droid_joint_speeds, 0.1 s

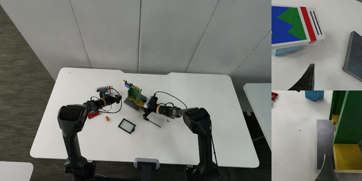R joints 24 132 -64 -50 -41 19, 422 -2 55, 45 75 -49, 86 -51 1, 50. L joints -4 116 -51 51 -28 -66, 448 194 84, 65 -41 -65, -11 -89 44, 92. Camera -80 48 1042, 53 0 -85, 4 -100 3

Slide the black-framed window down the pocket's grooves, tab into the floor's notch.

[-0.06, -0.11, 0.10, -0.08, -0.02, 0.02, 0.51, -0.13, -0.02, -0.14, -0.50, 0.68, -0.12, 0.09]
